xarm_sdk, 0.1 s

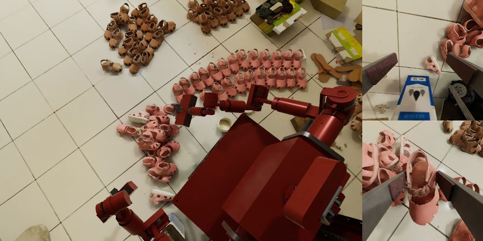R 545 -76 164, 64 16 -75, 41 -90 16, 52. L 404 402 235, 3 -1 -100, -3 -100 1, 94. Camera 285 150 1192, 17 -20 -97, -76 -65 0
right.set_servo_cartesian([545.0, -75.7, 164.5, 168.3, -39.6, 32.1])
right.set_gripper_position(470)
left.set_servo_cartesian([404.3, 402.0, 234.6, 179.2, -1.9, -1.6])
left.set_gripper_position(850)

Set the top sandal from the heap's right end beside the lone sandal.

right.set_servo_cartesian([507.7, -146.0, 127.8, 181.4, -34.9, 10.7])
right.set_gripper_position(103)
left.set_servo_cartesian([404.2, 401.8, 234.5, 179.3, -1.9, -1.6])
